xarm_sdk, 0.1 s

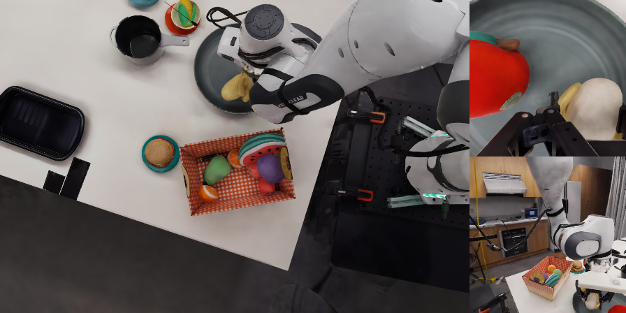R 480 -153 53, -1 0 -100, -58 81 1, 49. Camera 479 133 1041, 1 -7 -100, -98 -18 0
arm.set_servo_cartesian([480.3, -152.8, 53.5, 179.7, -0.1, -144.5])
arm.set_gripper_position(471)

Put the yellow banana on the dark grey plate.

arm.set_servo_cartesian([479.5, -152.1, 55.8, 179.8, -0.1, -144.6])
arm.set_gripper_position(143)
